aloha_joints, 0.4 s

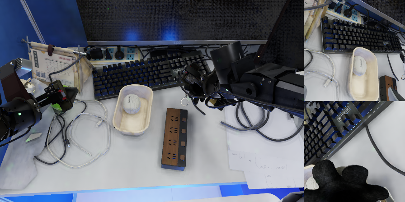R joints 25 77 53 -21 4 55, 352 -156 137, 64 23 -74, -35 -77 -53, 75. L joints -17 45 40 -22 7 -31, 284 194 210, 78 -38 -50, -8 -85 52, 87. Camera -39 4 602, 60 -4 -80, -7 -100 0
[-0.294, 0.789, 0.692, -0.387, 0.124, -0.542, 1.00, 0.443, 1.340, 0.926, -0.372, 0.068, 0.956, 0.86]

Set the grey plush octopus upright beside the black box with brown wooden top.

[-0.294, 1.041, 0.929, -0.546, 0.352, -0.682, 1.00, 0.489, 1.206, 0.714, -0.017, 0.068, 0.739, 0.40]
